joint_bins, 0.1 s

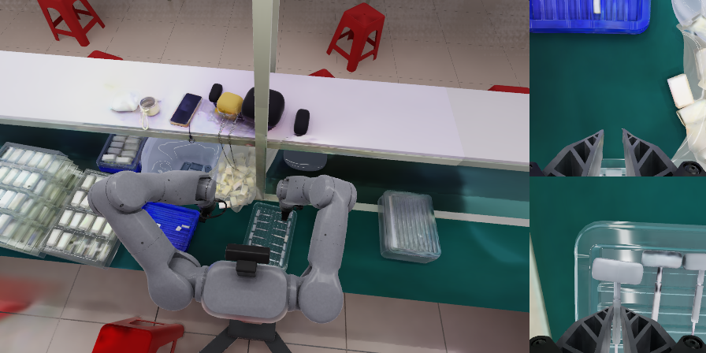R joints 18 -83 -68 -87 -93 -23 -21, 408 -114 51, 0 1 -100, -99 10 0, 4. L joints -53 -60 76 -122 118 -23 33, 318 200 192, 0 1 -100, 99 -13 0, 14. Camera -106 -47 1334, 48 3 -88, 10 -100 1

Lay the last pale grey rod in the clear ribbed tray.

126 128 128 129 128 129 129 0 128 128 128 128 128 128 128 40
